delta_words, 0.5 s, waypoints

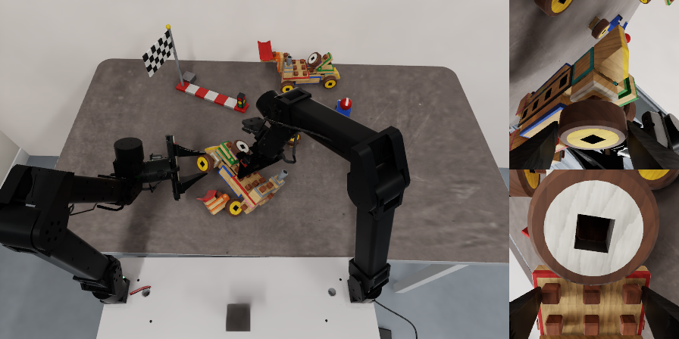R -5 713 425, -50 84 -23, 59 52 62, 77. L -135 704 443, 91 24 34, -6 -74 68, 51. Camera 836, 1 86 52, 100 -1 0

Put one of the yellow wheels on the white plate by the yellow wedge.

R right 0 close 41 L right 2 up 1 away 1 tipnear 1 tipright 1 close 41
